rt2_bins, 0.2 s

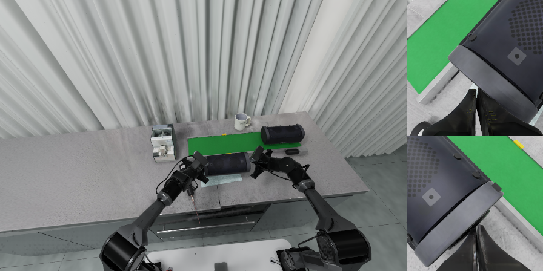R 387 -202 137, 60 39 -70, 71 -66 24, 0. L 385 50 130, 64 -38 -67, -69 -66 -29, 0. Camera -41 48 827, 67 -3 -74, -8 -100 -3

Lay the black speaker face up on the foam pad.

0 124 127 124 128 128 128 255 125 127 125 128 128 128 255
